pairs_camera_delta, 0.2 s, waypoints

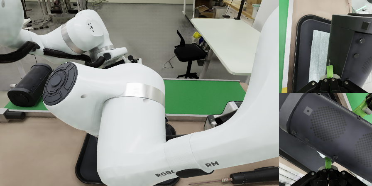R -9 136 549, 30 43 85, 54 -81 22, 0. L -42 57 646, 40 91 11, 6 9 -99, 0. Camera 576, 1 -79 -62

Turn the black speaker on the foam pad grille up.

R: position x=-8 y=-2 z=+10 rotation rx=-0.2 ry=-2.1 rz=+9.3 grip=+1 | L: position x=+9 y=+11 z=-3 rotation rx=-3.4 ry=-0.6 rz=+9.8 grip=+1
